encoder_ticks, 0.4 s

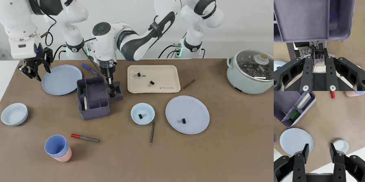R joints 14 -6 -11 -107 -4 101 -52, 529 -385 292, 1 -6 -100, 84 -53 4, 48. L joints -33 32 -29 -84 14 111 20, 434 -137 107, -3 0 -100, -99 -17 3, 24. Camera 1041 -33 886, -58 3 -81, 3 100 2
2210,1976,1928,836,1999,3193,1453,48,1672,2414,1721,1097,2212,3314,2281,24

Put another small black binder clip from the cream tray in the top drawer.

2210,1976,1928,836,1999,3193,1453,49,1667,2453,1730,1131,2239,3325,2255,0
